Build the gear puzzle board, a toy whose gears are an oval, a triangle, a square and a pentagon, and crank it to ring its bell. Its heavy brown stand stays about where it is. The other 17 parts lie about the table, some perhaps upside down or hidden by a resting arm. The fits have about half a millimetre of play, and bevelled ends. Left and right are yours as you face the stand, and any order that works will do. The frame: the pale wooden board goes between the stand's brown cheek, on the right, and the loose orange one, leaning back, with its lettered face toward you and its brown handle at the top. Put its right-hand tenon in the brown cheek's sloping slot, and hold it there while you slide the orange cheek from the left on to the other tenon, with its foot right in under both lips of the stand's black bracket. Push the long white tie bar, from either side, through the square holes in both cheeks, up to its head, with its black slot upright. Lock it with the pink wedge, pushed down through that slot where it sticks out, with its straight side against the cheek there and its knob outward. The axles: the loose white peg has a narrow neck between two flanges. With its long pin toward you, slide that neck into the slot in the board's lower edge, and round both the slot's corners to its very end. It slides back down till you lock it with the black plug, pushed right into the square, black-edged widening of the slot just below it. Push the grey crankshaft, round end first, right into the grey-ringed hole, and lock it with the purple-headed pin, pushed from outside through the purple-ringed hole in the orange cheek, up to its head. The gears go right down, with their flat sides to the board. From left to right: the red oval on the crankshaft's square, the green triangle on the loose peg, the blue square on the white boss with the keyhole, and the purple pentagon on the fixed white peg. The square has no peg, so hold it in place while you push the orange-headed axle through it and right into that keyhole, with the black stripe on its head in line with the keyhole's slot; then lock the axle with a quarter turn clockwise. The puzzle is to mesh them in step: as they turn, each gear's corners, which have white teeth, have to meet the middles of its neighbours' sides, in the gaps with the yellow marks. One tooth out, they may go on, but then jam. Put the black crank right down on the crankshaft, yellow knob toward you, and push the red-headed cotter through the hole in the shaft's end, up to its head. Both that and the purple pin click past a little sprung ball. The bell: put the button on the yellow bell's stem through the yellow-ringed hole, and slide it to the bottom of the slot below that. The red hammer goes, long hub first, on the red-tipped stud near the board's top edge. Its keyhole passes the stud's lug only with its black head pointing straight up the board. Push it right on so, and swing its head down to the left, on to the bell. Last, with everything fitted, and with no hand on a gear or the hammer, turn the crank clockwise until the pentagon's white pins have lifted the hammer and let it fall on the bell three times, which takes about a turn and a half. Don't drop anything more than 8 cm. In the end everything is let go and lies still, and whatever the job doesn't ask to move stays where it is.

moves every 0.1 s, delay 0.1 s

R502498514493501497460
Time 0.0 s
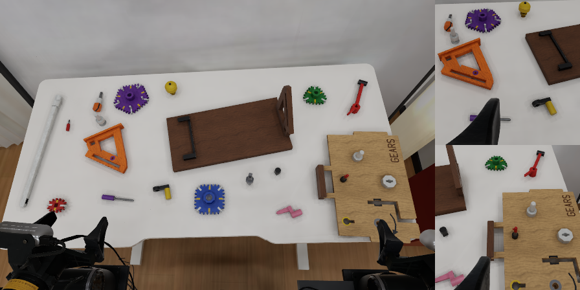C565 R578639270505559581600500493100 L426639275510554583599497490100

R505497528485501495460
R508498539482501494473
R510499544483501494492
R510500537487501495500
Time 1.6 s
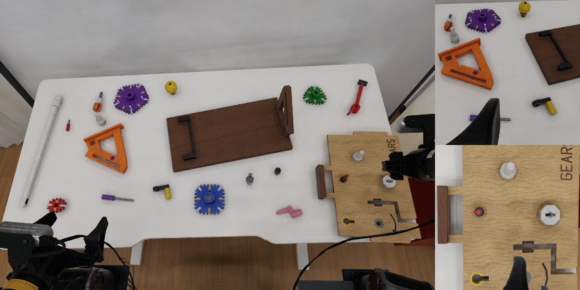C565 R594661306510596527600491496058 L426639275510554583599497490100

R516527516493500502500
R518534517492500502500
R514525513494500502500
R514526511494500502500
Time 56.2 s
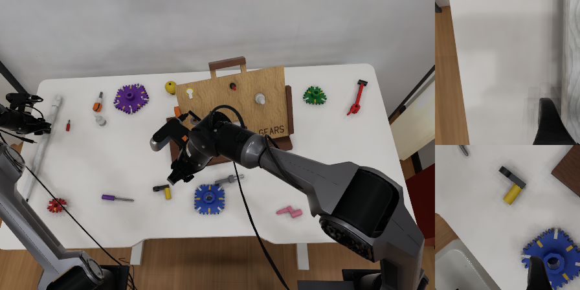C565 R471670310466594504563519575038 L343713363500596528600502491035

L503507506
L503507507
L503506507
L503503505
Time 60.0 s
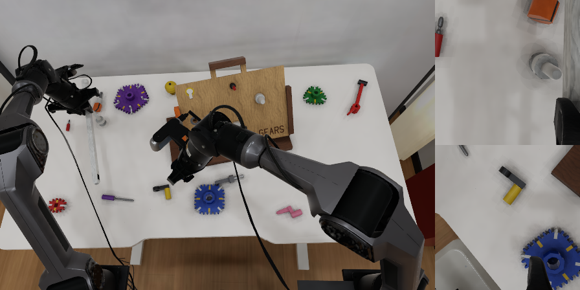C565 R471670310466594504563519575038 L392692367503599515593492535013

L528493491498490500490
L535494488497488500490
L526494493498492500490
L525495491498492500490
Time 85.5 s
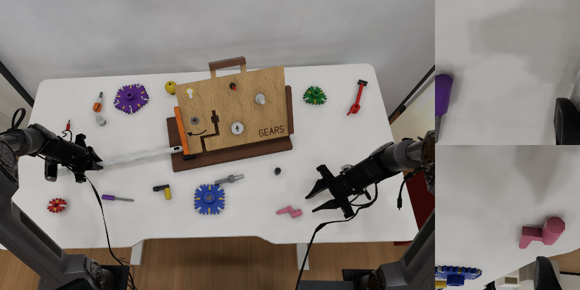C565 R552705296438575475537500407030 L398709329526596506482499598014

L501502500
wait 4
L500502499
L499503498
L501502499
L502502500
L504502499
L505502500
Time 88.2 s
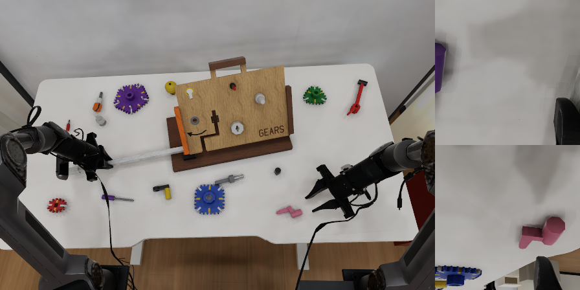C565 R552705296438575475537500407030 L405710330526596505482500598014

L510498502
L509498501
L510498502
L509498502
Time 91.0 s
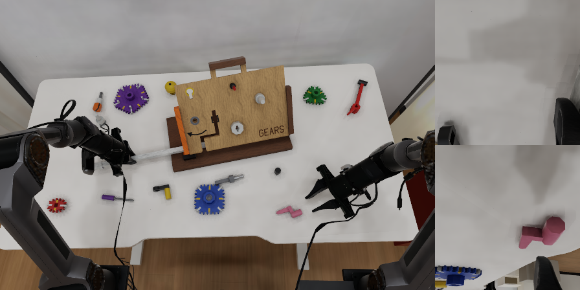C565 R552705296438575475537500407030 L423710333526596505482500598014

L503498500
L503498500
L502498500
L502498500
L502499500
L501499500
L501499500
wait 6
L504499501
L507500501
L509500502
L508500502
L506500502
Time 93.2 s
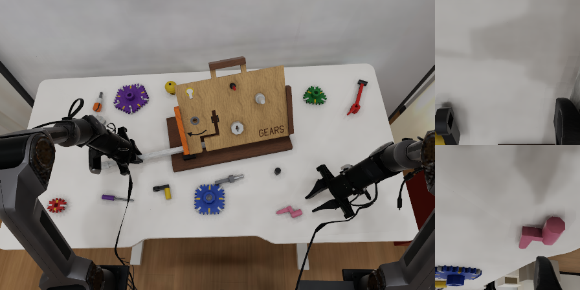C565 R552705296438575475537500407030 L428710333527596505481500598014

L506501503
L506501503
L506502503
L506502503
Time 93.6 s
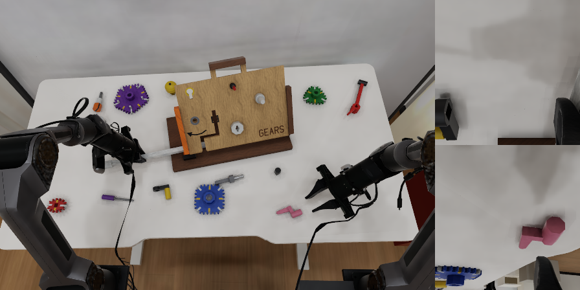C565 R552705296438575475537500407030 L431709334527596505481500598014

L505502503
L506502503
L506502503
L506502503
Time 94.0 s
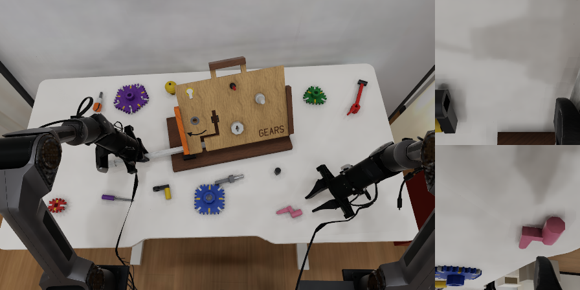C565 R552705296438575475537500407030 L433709334527596505480500598014

L506503503
L506503503
L506503503
L506503503
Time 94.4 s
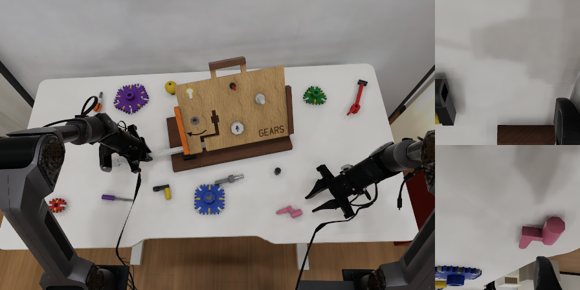C565 R552705296438575475537500407030 L436709335527596505480500598014

L506503504
L506503504
L506503504
L506503503
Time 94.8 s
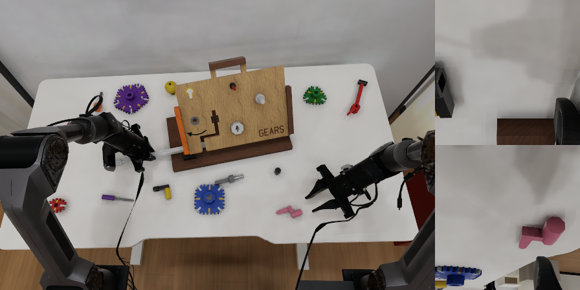C565 R552705296438575475537500407030 L438709335527596506480500598014

L506503503
L506503504
L507503504
L506503503
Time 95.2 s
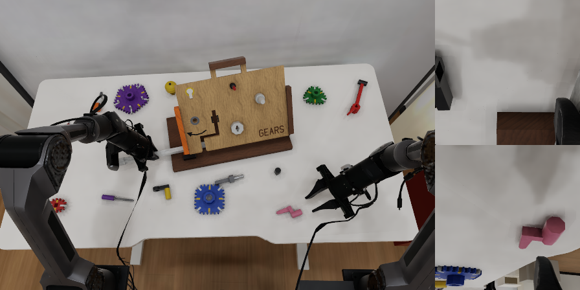C565 R552705296438575475537500407030 L440709336527596505480500598014

L507503503
L507503504
L507503504
L507503503
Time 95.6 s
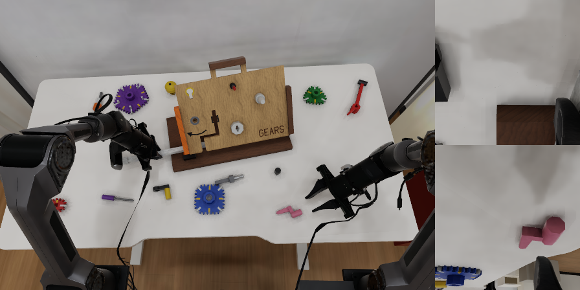C565 R552705296438575475537500407030 L443709336527596505480500598014

L507503503
L507503503
L507503504
L508503503
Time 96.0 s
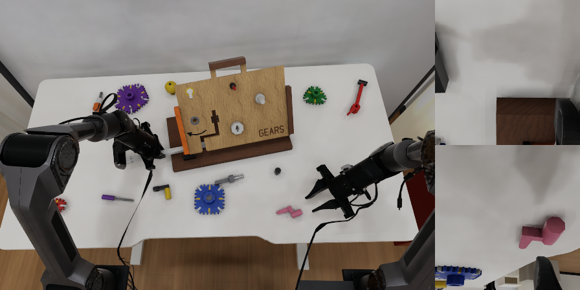C565 R552705296438575475537500407030 L446709337527596506480500598014

L507503503
L507503503
L508503503
L508503503
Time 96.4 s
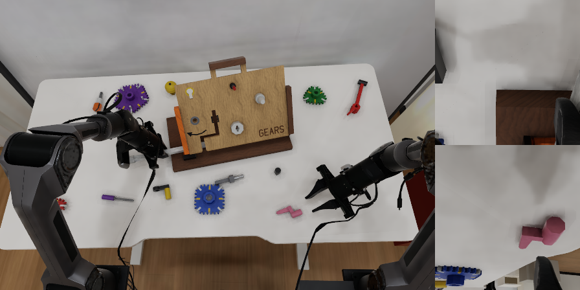C565 R552705296438575475537500407030 L448709337527596506480500598014

L508503503
L508503503
L508503503
L508503503
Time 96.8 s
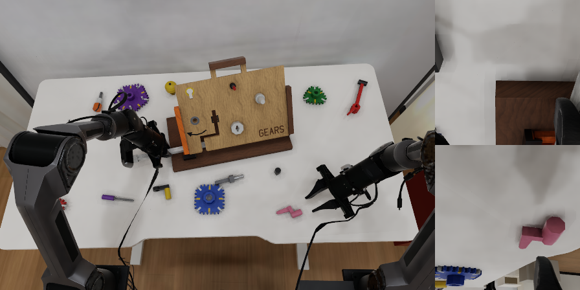C565 R552705296438575475537500407030 L450709338527596506480500598014

L508502503
L508502503
L508502503
L509502502
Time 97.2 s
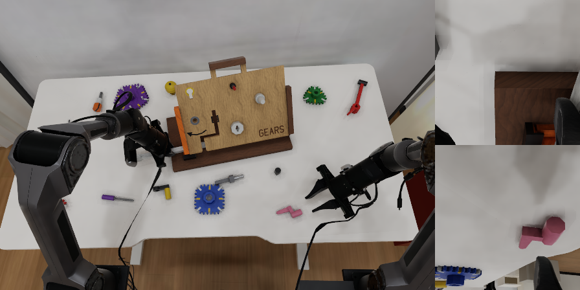C565 R552705296438575475537500407030 L453709338527596506481500598014

L508502502
L505502502
L503502501
L502502501
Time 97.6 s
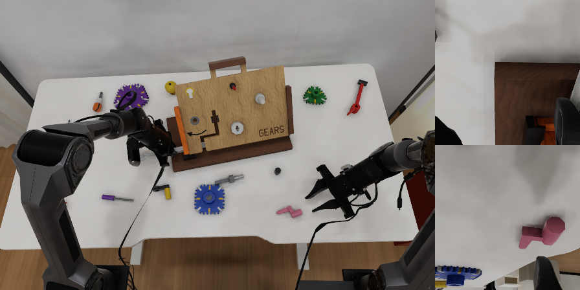C565 R552705296438575475537500407030 L455709339526596506480500598014

L502502501
L501502501
L500502501
L500502500
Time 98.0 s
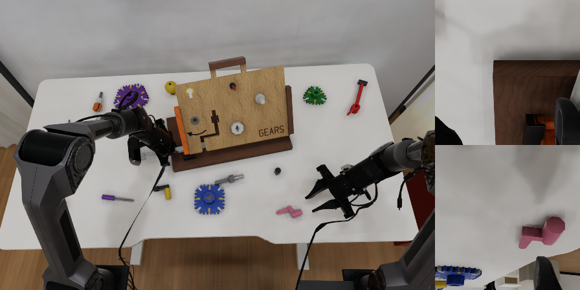C565 R552705296438575475537500407030 L455709339526596506482499598014

L499502500
L499502500
L498502500
L498502500
L498502500
L498501500
L498501500
L499501500
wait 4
L499500500500500499529
L500499500500501500529
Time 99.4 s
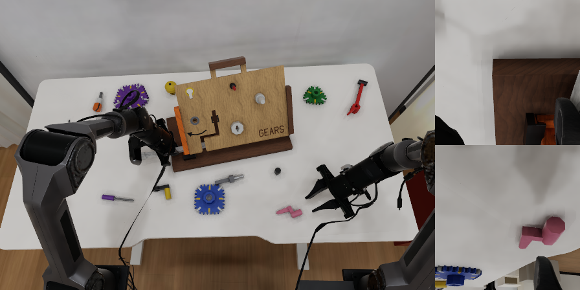C565 R552705296438575475537500407030 L456709339526596505482499598020

L499499500500501500521
hold
L485499498
L470500495
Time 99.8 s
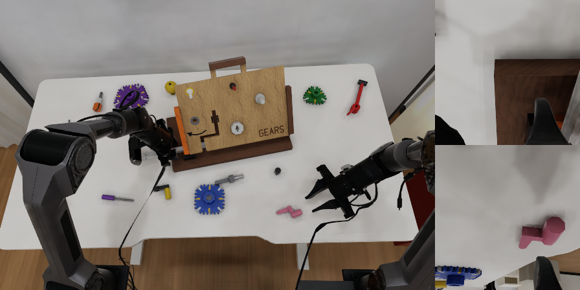C565 R552705296438575475537500407030 L455709339526596505483500599041

L473500495
L470497495
L468495495
L463495493
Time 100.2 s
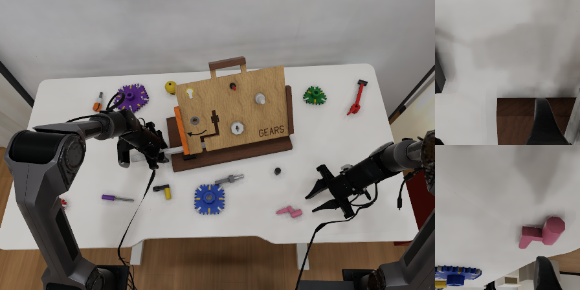C565 R552705296438575475537500407030 L446711337526597503483501599041

L463496494
L472496495
L478496496
L482495496
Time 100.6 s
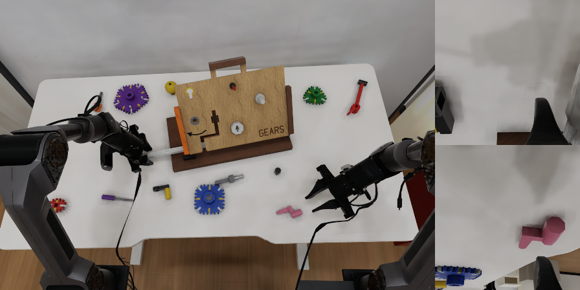C565 R552705296438575475537500407030 L434711335526597504483501599041

L484495497
L486495497
L489496497
L492496498
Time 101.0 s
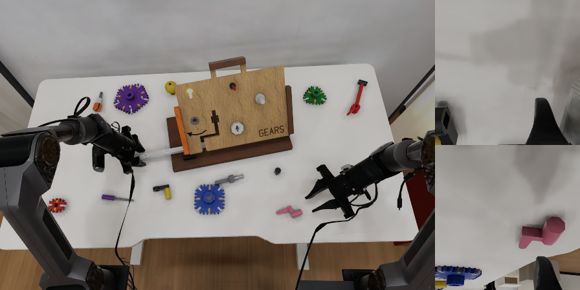C565 R552705296438575475537500407030 L429711334526596504483500599041

L493495498
L493495498
L492495498
L493496498
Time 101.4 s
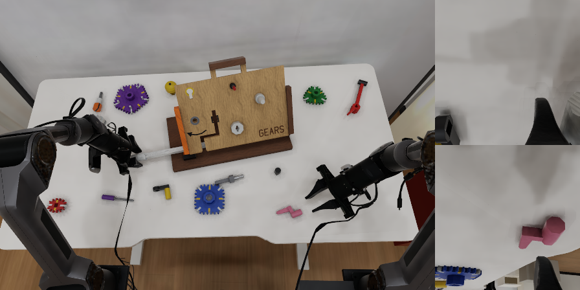C565 R552705296438575475537500407030 L426711334526596504484500599041

L496496499
L498496499
L500495499
L500495499
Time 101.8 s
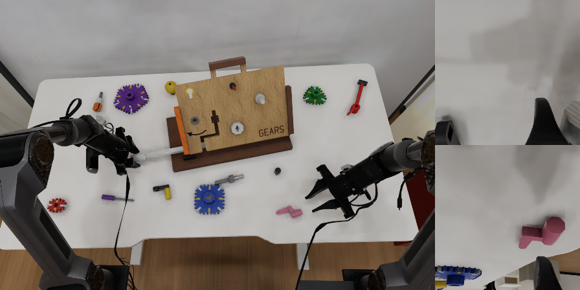C565 R552705296438575475537500407030 L425711333526596504484500599041

L500495500
L500496500
L500497500
L500498499
hold
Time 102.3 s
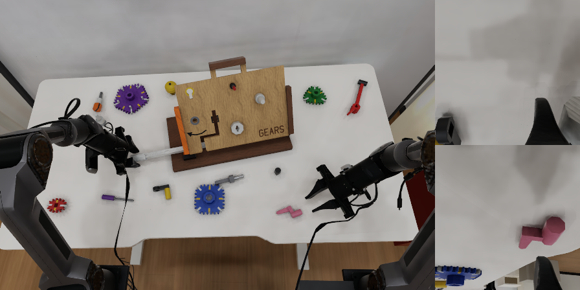C565 R552705296438575475537500407030 L425710333527596505483500599041

hold
L500500501500500500460
L500500501500499500460
L500500501500500500474
